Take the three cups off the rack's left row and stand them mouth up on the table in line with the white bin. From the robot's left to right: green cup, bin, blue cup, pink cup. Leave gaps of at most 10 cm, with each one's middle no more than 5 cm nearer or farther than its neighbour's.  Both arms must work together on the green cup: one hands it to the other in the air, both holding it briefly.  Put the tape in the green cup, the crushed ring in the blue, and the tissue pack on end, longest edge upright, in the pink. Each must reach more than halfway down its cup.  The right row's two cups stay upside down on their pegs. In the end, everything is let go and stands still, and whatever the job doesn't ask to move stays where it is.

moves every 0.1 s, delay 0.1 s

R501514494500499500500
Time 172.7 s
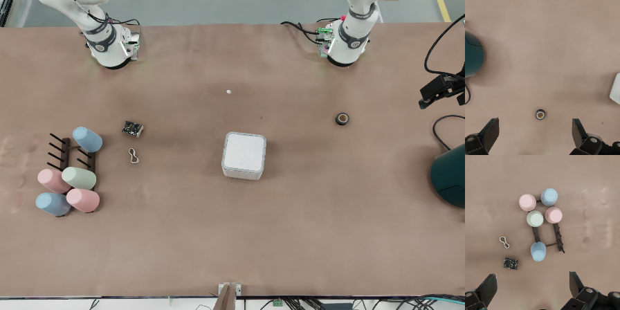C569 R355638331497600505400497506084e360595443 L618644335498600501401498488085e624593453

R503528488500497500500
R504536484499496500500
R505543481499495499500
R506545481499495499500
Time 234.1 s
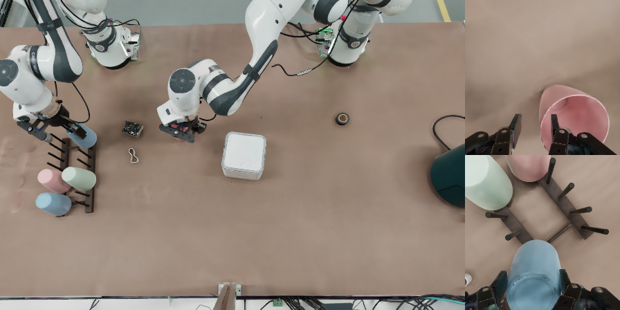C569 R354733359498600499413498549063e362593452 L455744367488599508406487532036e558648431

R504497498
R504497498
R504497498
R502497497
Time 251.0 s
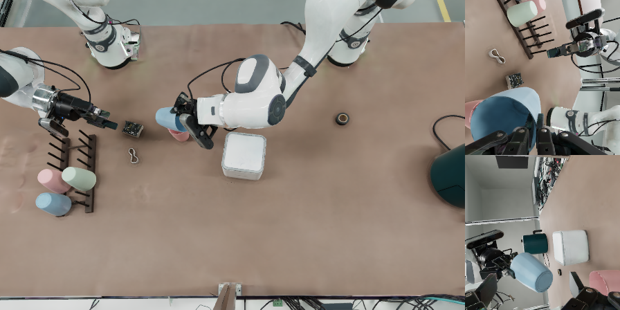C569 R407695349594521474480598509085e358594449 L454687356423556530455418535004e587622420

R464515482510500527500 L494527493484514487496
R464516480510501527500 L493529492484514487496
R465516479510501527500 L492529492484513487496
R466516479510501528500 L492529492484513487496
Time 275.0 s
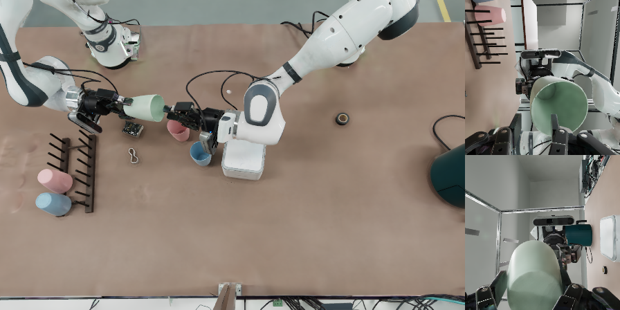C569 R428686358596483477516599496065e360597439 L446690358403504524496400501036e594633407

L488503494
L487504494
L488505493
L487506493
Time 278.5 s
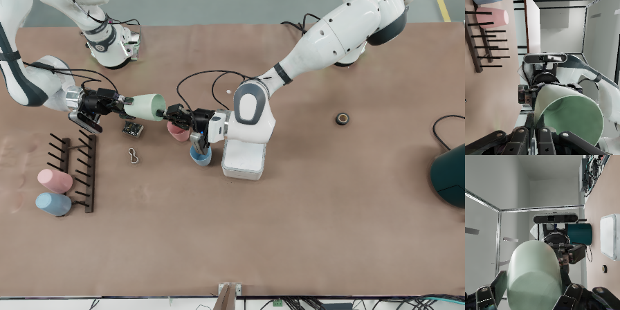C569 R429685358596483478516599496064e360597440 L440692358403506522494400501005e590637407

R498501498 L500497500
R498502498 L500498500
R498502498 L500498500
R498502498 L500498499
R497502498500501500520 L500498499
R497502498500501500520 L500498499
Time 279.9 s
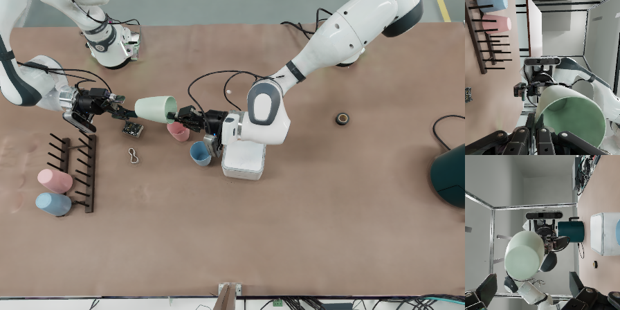C569 R423690360598491481509600497084e359596440 L453689353402510520490401501003e597628408

R505505501496495512500 L536519504496503485497
R508504501497495512500 L536519505496503484497
R510506502497494514500 L538520504495504483497
R512508503497494515500 L543521502494504481497
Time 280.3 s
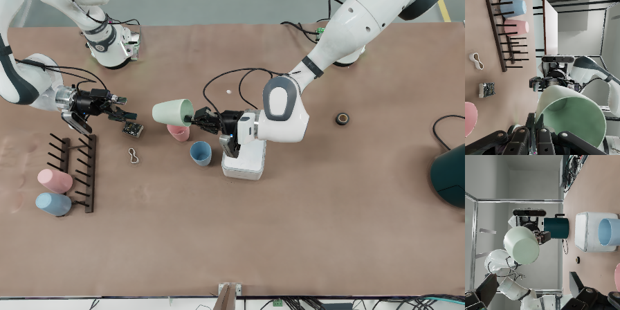C569 R422693361599501484498600494084e359595443 L464691352404521520479402503003e602621412

R511505502498495512500 L535518501495504484497
R511505502498494512500 L538516500495503484497
R511507502498494513500 L540516500495504483497
R511509502497493515500 L544517499494504481497
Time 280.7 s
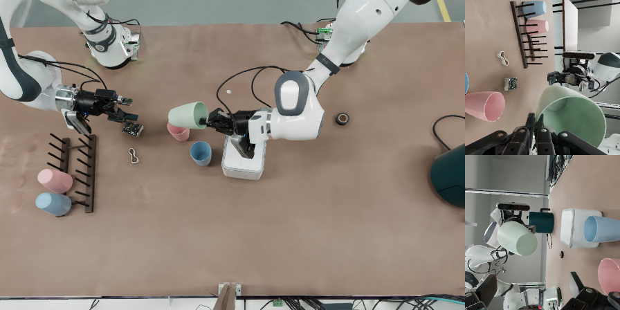C569 R424696361598513489486599492084e360594446 L475694351409535521465406507003e604615417

R511506501498495512500 L536514499495504484497
R511506502498494513500 L537512498495503484497
R511507503498494514500 L539513498495504483497
R511509503497493515500 L544515496494504482497
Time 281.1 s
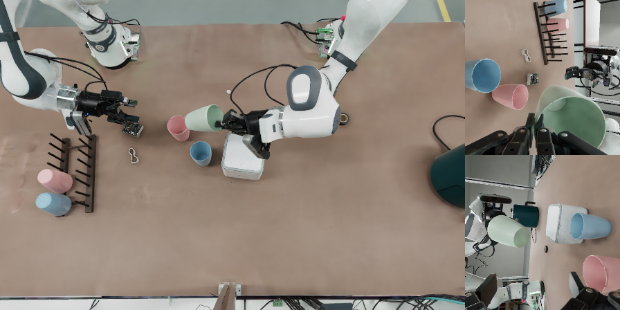C569 R425700362596526493473596489084e361594448 L487696349415549521452413510003e607611421

R511505502497495512500 L535512497495503485497
R512505502497495512500 L536510496494503485497
R511507503498494513500 L538510496494504483497
R511509503498493515500 L544510495494504481497
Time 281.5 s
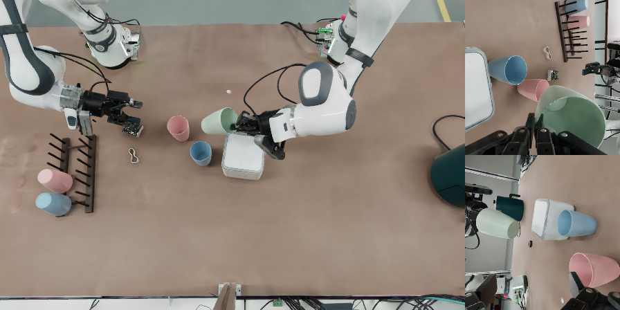C569 R427703362592539497461591485084e362593451 L500698348423561521441420514003e609607426

R511505502498494511500 L534508495495503485497
R512505501498495512500 L535506494494503485497
R511507502498494513500 L538506494494504484497
R511510503498494515500 L543506493493504482497
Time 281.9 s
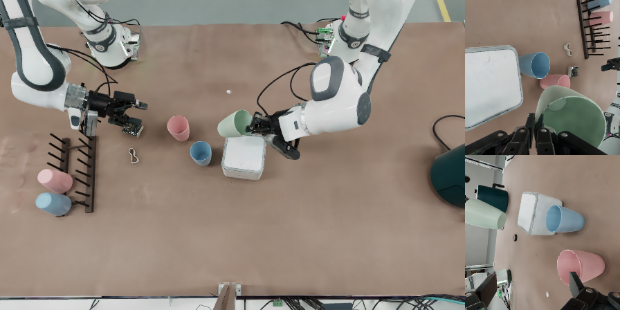C569 R428707362586551500450585481084e364593452 L512700347433571520431430517003e611604429

R512506503498495511500 L533504494494504485497
R512506503498494511500 L534504493494504485497
R511507504498494512500 L537505492494504483497
R511509503497493514500 L542507490493504481497
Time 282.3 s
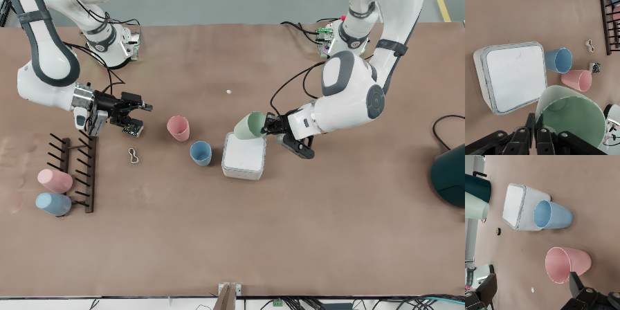C569 R429710363579562503440577477084e365593453 L524700345444580519422441520003e612602433

R512506503498495511500 L532505491494503485497
R513507503498494512500 L531509491494504485497
R512508503498494513500 L533514491493504484497
R512510503498493515500 L538518490493505481497
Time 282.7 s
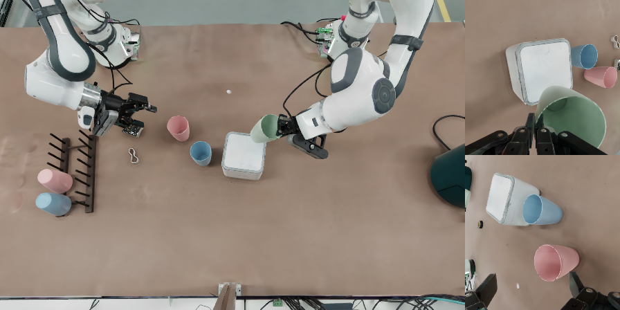C569 R430713363569572505432568472084e366593453 L536702344456588517415453523003e613601435

R513507503498495510500 L527514491494504485497
R514508503498494511500 L526516490494504485497
R512511503498494512500 L528519490493504484497
R512513503499493514500 L533524489492505482497
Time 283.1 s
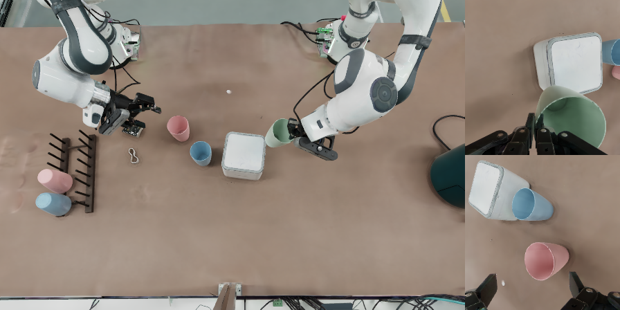C569 R431716364557582506424555466084e368593454 L549707343471594516409467526003e614600435

R513511502499495510500 L523518489493505486497
R515513502499494511500 L517524488493504489497
R514517501499493513500 L514531486492504490497
R514519501500493514500 L513537485492504489497
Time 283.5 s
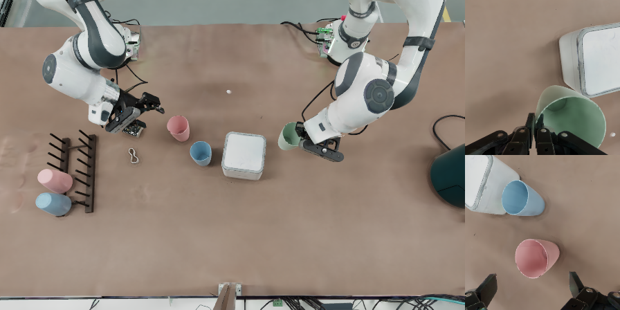C569 R432718365547588506419545462084e369593454 L557712343481597515407477527003e614600435

R517520500500493514500 L506545486493504492497
R518521500500493514500 L497551485494504494497
R517521499500493512500 L492550484495504496497
R517520499500494511500 L490549484495504497497
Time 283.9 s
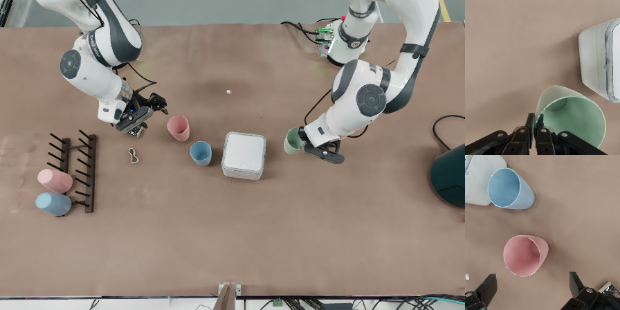C569 R433721365531595506415531457084e370593452 L562723343486598513405483527003e613602433

R515519499501494510500 L489544483495505497497
R514517499501495508500 L490538483495505497497
R514516499501496507500 L490532483495505497497
R513514500501496506500 L490527483494505497497
